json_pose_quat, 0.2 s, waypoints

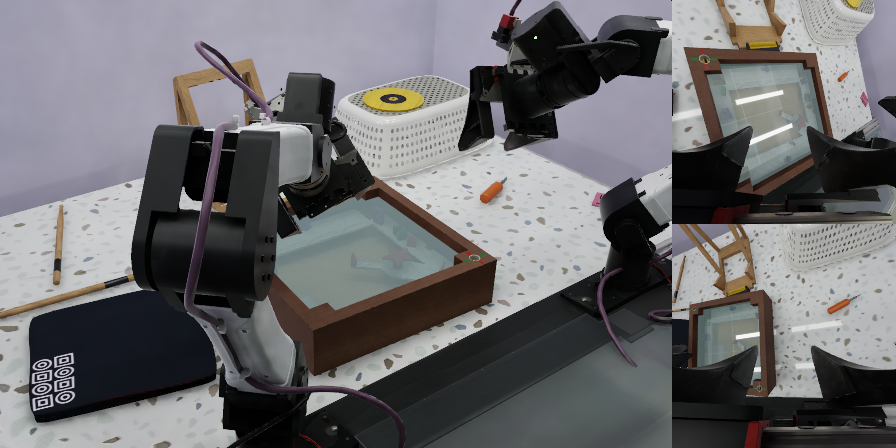R 208 -205 188, 82 5 -57, -10 -97 -23, 86. L 232 73 153, 65 -48 -58, -26 -87 43, 86. Camera -515 570 654, 71 -49 -51, -57 -82 0
{"right": {"position": [0.208, -0.205, 0.188], "rotation": [0.079, -0.881, 0.100, -0.456], "gripper": 0.086}, "left": {"position": [0.232, 0.073, 0.153], "rotation": [0.255, 0.889, -0.036, 0.378], "gripper": 0.086}}

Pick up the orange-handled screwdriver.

{"right": {"position": [0.213, -0.211, 0.181], "rotation": [0.073, -0.888, 0.119, -0.438], "gripper": 0.047}}
